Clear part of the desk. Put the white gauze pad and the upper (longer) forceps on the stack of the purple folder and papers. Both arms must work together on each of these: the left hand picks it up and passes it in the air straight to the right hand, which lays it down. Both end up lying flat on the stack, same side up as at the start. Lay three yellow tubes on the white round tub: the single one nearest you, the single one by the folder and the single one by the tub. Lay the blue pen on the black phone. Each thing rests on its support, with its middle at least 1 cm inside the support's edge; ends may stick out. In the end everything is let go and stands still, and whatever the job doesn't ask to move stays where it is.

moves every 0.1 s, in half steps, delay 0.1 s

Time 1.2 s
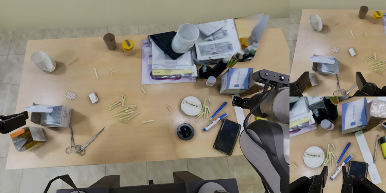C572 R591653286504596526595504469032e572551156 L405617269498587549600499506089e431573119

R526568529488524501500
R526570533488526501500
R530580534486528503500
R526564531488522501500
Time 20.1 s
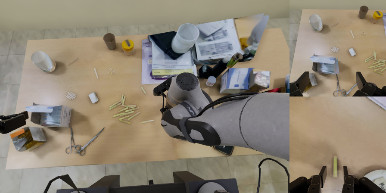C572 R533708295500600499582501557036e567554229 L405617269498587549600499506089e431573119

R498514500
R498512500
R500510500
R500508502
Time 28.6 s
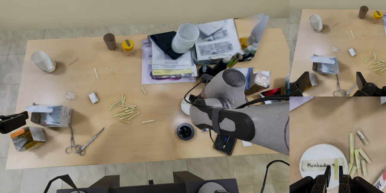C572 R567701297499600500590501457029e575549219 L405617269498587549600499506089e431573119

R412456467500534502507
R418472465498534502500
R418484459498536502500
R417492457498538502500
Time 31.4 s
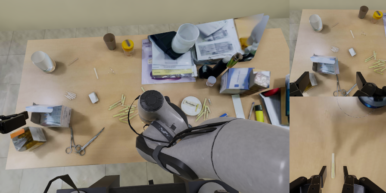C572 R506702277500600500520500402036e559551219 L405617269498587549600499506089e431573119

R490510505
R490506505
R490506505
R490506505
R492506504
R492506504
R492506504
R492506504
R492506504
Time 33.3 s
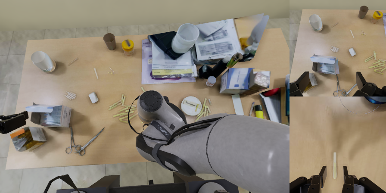C572 R505704278499600501519501402036e558552222 L405617269498587549600499506089e431573119

R496516502
R496518502
R498518502
R498516500
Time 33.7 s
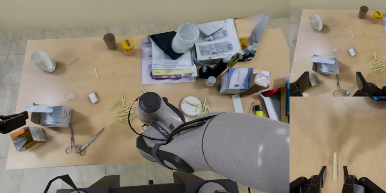C572 R504707279499600501519501402036e556554224 L405617269498587549600499506089e431573119

R498514500
R498512500
R500510500
R500508500
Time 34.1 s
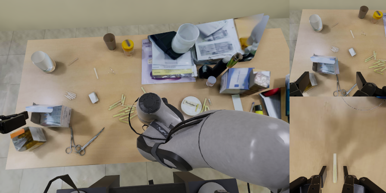C572 R504709278499600501519501402036e556555225 L405617269498587549600499506089e431573119

R500508500
R500508502
R500508502
R500510500
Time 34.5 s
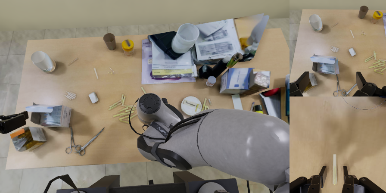C572 R504710279499600501519501402036e555555226 L405617269498587549600499506089e431573119

R498510500
R498510500
R498512500
R500514498
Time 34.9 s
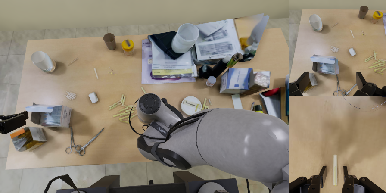C572 R504710279499600501519501402036e555555227 L405617269498587549600499506089e431573119

R500518498
R500520498
R500500500
hold
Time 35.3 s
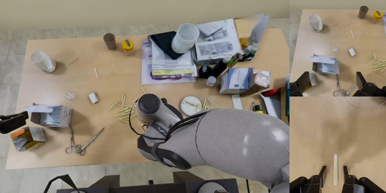C572 R504710279499600502519502402036e555555226 L405617269498587549600499506089e431573119

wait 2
R500498500
R500496500
R500496498500500500464
R502496498500500500464
R502498498500500500467
R502498496500500500476
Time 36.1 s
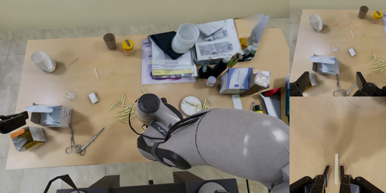C572 R504710279499600502519502402014e555555226 L405617269498587549600499506089e431573119

R504494494500500500486
R504494494500500500495
R504494494
R504494494
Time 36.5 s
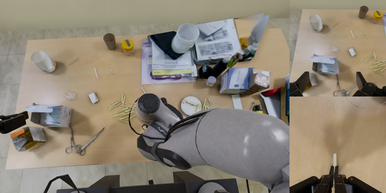C572 R504710279499600502519502402004e555555226 L405617269498587549600499506089e431573119

R504494494
R504494494
R504494494
R504494494
R506478496
R508462496
R524438503498490500496
R544420508498480498496
R571424516498470496496
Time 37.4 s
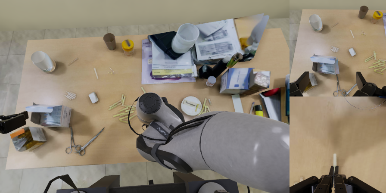C572 R504704280498600502522502402004e558553222 L405617269498587549600499506089e431573119

R589436521498464496496
R589454517498464498496
R591474517498464498496
R593486517498462498496
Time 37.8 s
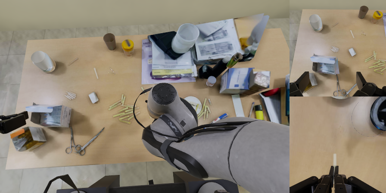C572 R516696284498600502537503407004e563549215 L405617269498587549600499506089e431573119

R593494517496462498496
R595496521496462498496
R598496525498462498496
R594496525498464498496
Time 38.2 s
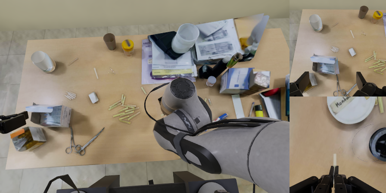C572 R530696288498600502554502416004e567547213 L405617269498587549600499506089e431573119

R596496525498462498496
R596496527498462500496
R594496527498462500496
R594498527498462500496
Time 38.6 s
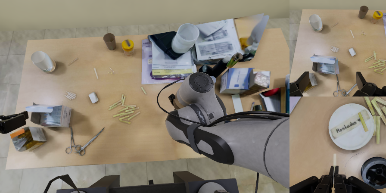C572 R543696292498600501568502427004e570547214 L405617269498587549600499506089e431573119

R592500527498462500496
R583500523498464500496
R559500517496474500496
R545508516496472500496
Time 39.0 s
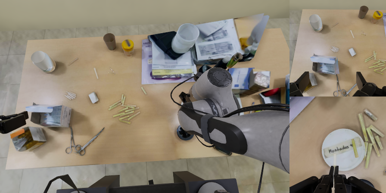C572 R556696296499600501579502439004e572547214 L405617269498587549600499506089e431573119

R537516514496470500496
R535520516496468500496
R529522516496474500496
R521526517498478500496
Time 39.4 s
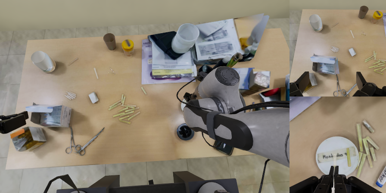C572 R561697296499600500587501450004e573547215 L405617269498587549600499506089e431573119

R513528517498482500496
R507530520500484500496
R507532522500486500496
R507528522500488500496
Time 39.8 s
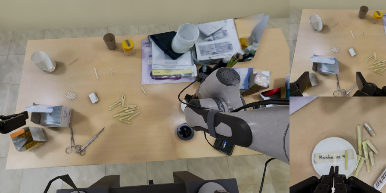C572 R561700296498600499590501456004e574548217 L405617269498587549600499506088e431573119

R509528522500490500496
R509528522500494498496
R509522524
R509518522
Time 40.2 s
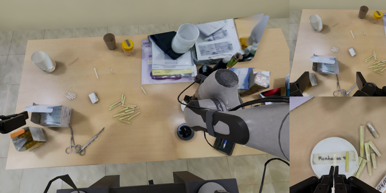C572 R561702296498600499591501458004e574549219 L405617269498587549600499506088e431573119

R509514524
R509512522
R509510522
R507510522
R507510522
R507510520
R507512520
R507512520
R507512520
R507510520
R507510520
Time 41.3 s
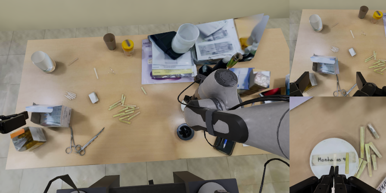C572 R561703296499600499591501459004e574549221 L405617269498587549600499506088e431573119

R507510518
R507510516
R505508514
R505506512
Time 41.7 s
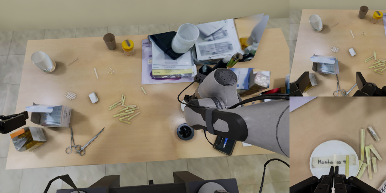C572 R562703297499600499591501459004e574550222 L405617269498587549600499506088e431573119

R502506508
R502504508
R502504508
R502504508
R502504508
R502504508
R502502506
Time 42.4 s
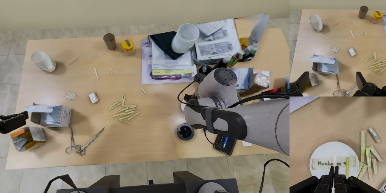C572 R562704298499600499591500459004e574550222 L405617269498587549600499506088e431573119

R502502504
hold
R502500500500500500514
R500500500500500500513
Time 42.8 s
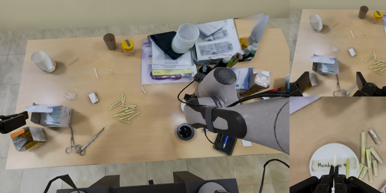C572 R562704298499600499591500460005e574550223 L405617269498587549600499506088e431573119

R500500500500500500512
hold
hold
hold
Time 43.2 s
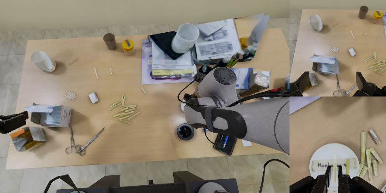C572 R562704299499600499591500460017e574550223 L405617269498587549600499506088e431573119

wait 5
R498484500
R496470502
R476454507500490500519
R457442510500482500519
R433446512498470500516
R417454515496462500507
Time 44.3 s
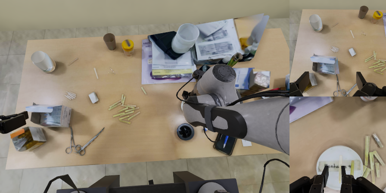C572 R558699302499600501594501465036e573550222 L405617269498587549600499506088e431573119

R421468512496464500500
R417480515494462498500
R415492517494462498500
R421500516494464498500
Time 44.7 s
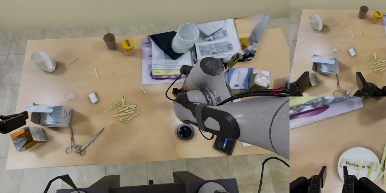C572 R546695306499600502598501482036e571550222 L405617269498587549600499506088e431573119

R415506521494462498500
R413508523494460498500
R417506523494462498500
R413506525494462498500
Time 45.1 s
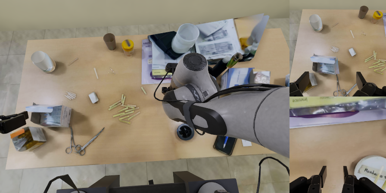C572 R533696310499600502600501500036e568552226 L405617269498587549600499506088e431573119

R411506525494460498500
R417506523494462498500
R413506525492462498500
R411506525492460498500
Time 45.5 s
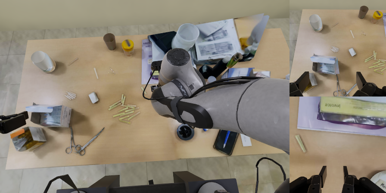C572 R521696314498600502599501517036e565556231 L405617269498587549600499506088e431573119

R417506525494462496500
R417510525494462496500
R423512520494462496500
R429514518494466498500
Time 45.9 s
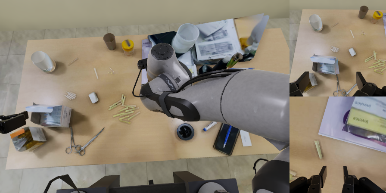C572 R509697319499600501594501534036e562560237 L405617269498587549600499506088e431573119

R445512513494472498500
R456516508494476498500
R466518504494478496500
R472518500496480496500
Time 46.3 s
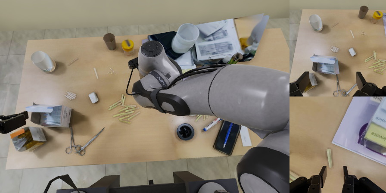C572 R503699322498600501590501544036e559564241 L405617269498587549600499506088e431573119

R474518497496482496500
R476514495496484496500
R480514495496486498500
R486516493496490498500
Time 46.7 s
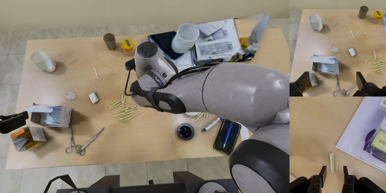C572 R500702322499600501587501550036e558566243 L405617269498587549600499506088e431573119

R490518493496492498500
R489512491496494498500
R490506493496494498500
R490502495498494498500
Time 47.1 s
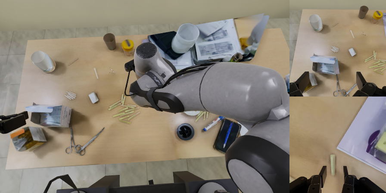C572 R500704322499600499586501550036e558567245 L405617269498587549600499506088e431573119

R490500495498494498500
R492498492498494498500
R492498492498494498500
R491498490498494498500
R491498490
R491498490
R491498490
R491498490
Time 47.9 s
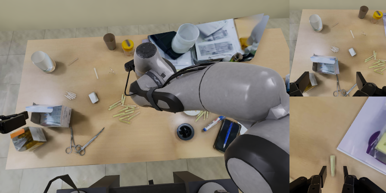C572 R500704322499600500586501551036e558568245 L405617269498587549600499506088e431573119

R494498492
R496498494
hold
R504500498
